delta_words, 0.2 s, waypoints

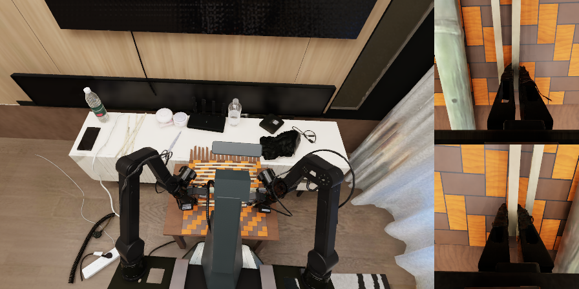R 180 1021 365, -37 93 0, -2 0 100, 7. L -89 1017 369, 38 92 -1, -4 1 -100, 7. Camera 1049, 1 83 56, 100 -1 0

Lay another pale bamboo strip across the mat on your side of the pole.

R down 1 near 2 tipleft 1 close 7 L down 3 near 1 tipaway 0 close 7
